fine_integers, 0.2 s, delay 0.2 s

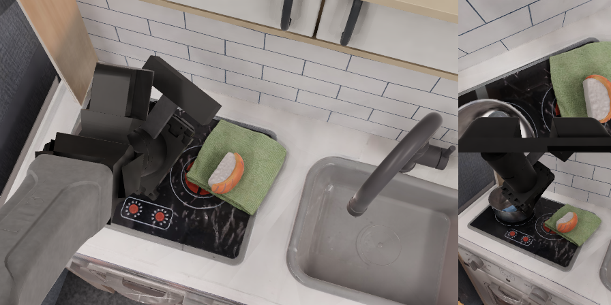R 388 33 97, 50 -10 -86, -38 -92 -11, 5. Camera 177 -136 812, 34 10 -93, 28 -96 0
38786,3335,9725,-29634,6261,-8239,458

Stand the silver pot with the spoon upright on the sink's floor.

37393,2821,14102,-29762,6286,-8150,0
